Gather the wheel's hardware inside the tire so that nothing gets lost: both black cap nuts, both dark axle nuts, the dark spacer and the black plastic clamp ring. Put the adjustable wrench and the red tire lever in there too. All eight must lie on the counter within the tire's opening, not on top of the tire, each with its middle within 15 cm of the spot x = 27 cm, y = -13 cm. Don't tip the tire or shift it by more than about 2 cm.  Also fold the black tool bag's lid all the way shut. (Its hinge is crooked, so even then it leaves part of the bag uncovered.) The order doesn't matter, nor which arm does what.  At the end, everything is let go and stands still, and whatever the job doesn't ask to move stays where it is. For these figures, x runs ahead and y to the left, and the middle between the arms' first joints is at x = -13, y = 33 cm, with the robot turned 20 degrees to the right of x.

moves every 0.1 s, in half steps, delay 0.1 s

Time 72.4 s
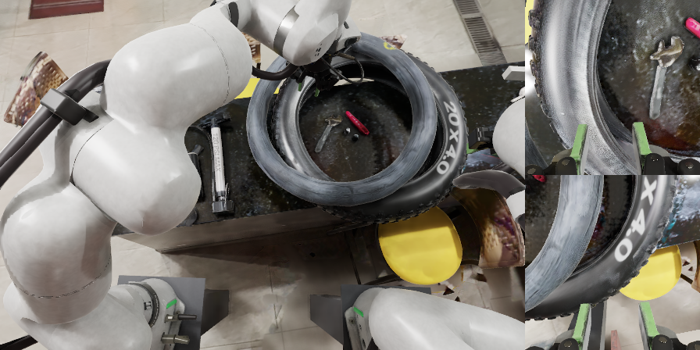C570 R613652319501599517600500494044e567564198 L527680378500600500592500461042e453583288

L323440509500484500500
L319450505500484500500
L316462497500484500500
L317468492500484500500
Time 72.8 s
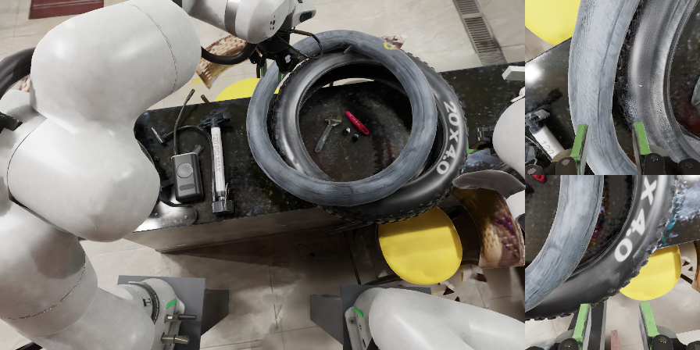C570 R613652319501599517600500494044e567564198 L501671383500600499595500470042e442574283

L317478487503484500500
L318484482503484500500
L321492477504484498500
L323498477506486497500
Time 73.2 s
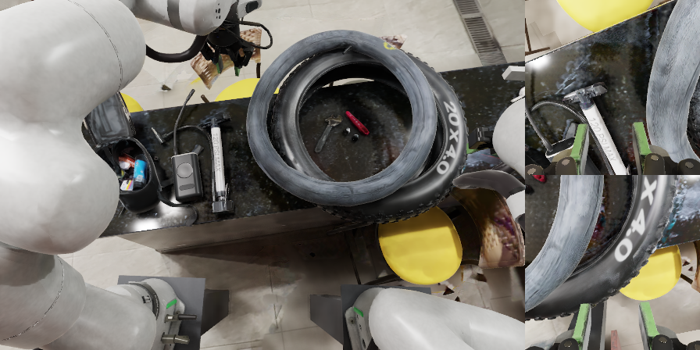C570 R613652319501599517600500494044e567564198 L473668384499600497598501479042e433568277

L326506471507486498500
L327510466507486498500
L330514461507486498500
L331518459508486497500
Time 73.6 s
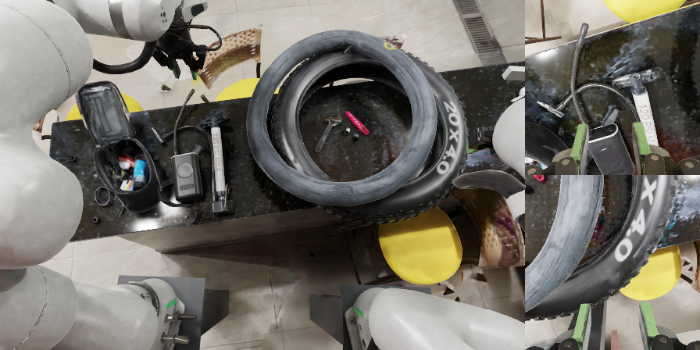C570 R613652319501599517600500494044e567564198 L445669381499600497599501488042e426564271

L332522455508486497500
L335526452507486498500
L339530448507486498500
L342532445507486498500
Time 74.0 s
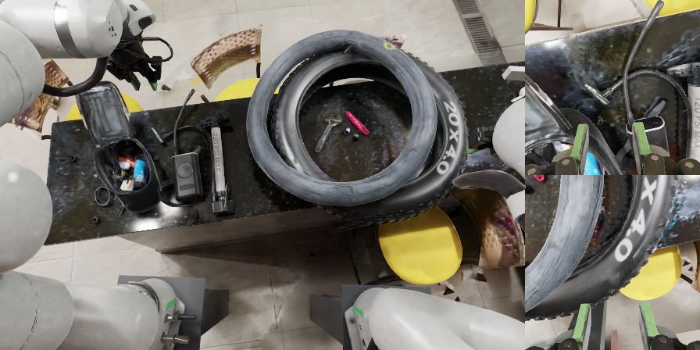C570 R613652319501599517600500494044e567564198 L415674374500600496600500499042e420562266

L345538442508488500500
L346540440508488500500
L350546439508488500500
L351548437508488500500
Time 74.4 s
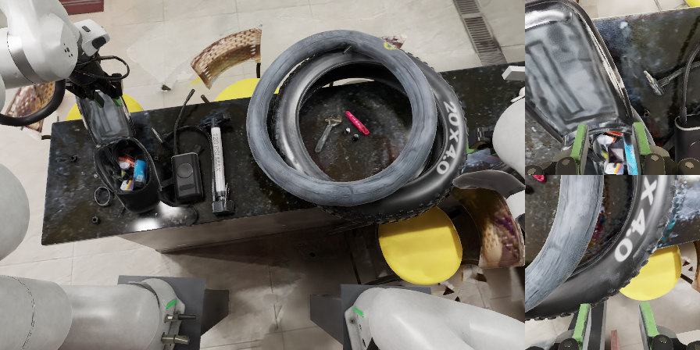C570 R613652319501599517600500494044e567564198 L393679367500600497600500506042e416561264

L357554437507490501500
L360560437507490501500
L369570442507490501500
L377576447506492503500
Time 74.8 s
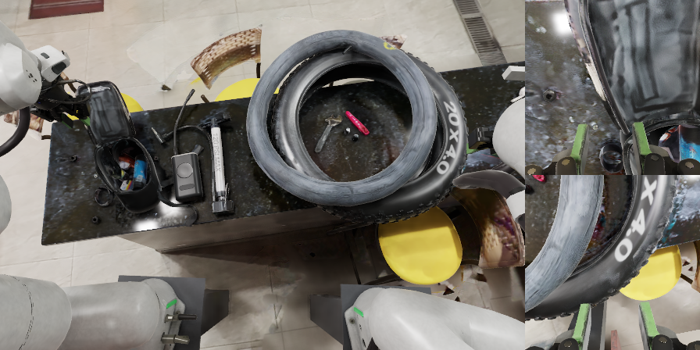C570 R613652319501599517600500494044e567564198 L370687356501600498599499514042e411562264

L392582455504494501500
L406584463503494503500
L428580475
L445576483
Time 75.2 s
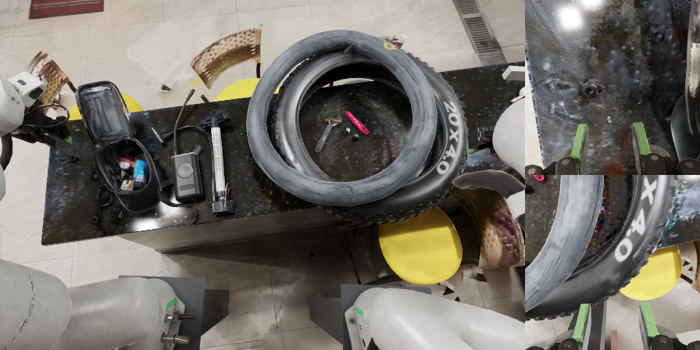C570 R613652319501599517600500494044e567564198 L354698348502600498598498519042e407564269

L466562493504502504500
L477550501504502504500
L487530505504502504500
L490514507504502504500
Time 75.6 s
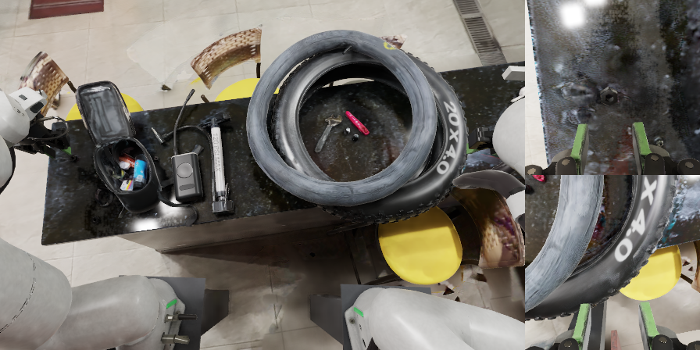C570 R613652319501599517600500494044e567564198 L349708345502600498598499520042e404567275

L493504510504504504500
L493500510506504503500
L495500509506504503500
L495500509504504504500
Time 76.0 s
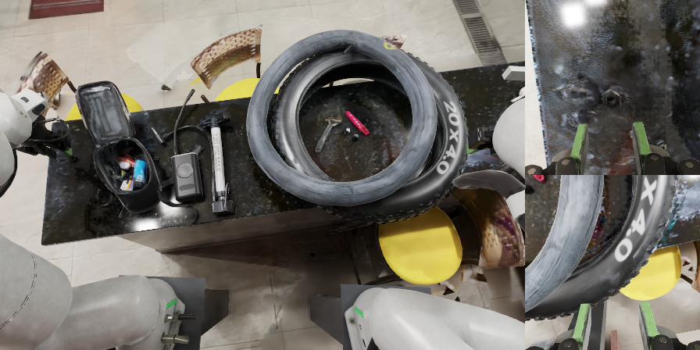C570 R613652319501599517600500494044e567564198 L349709346501600498598499520042e404568276

L496500507
hold
hold
L500502497
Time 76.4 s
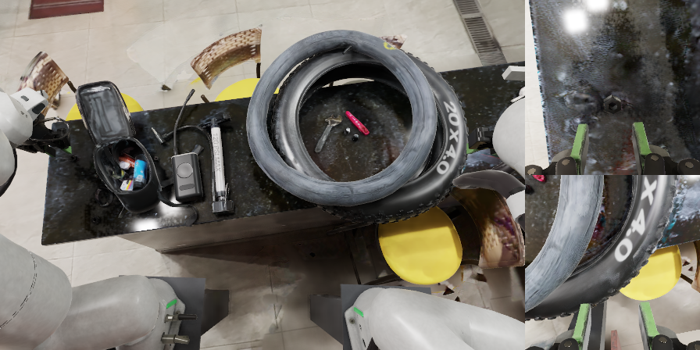C570 R613652319501599517600500494044e567564198 L348709347500600500598500519042e404568276

L500502494
L500500494
hold
hold
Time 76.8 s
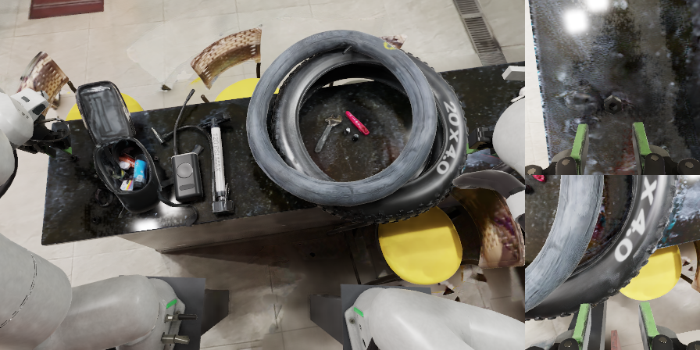C570 R613652319501599517600500494044e567564198 L348709347500600500598500519042e404568276

hold
hold
L501510501
L503522503
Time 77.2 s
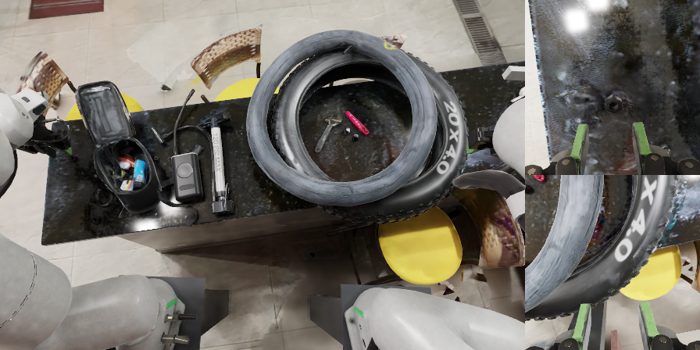C570 R613652319501599517600500494044e567564198 L348709347500600500598500518042e404568277

L504540504
L503550506
L502552507
L502540507
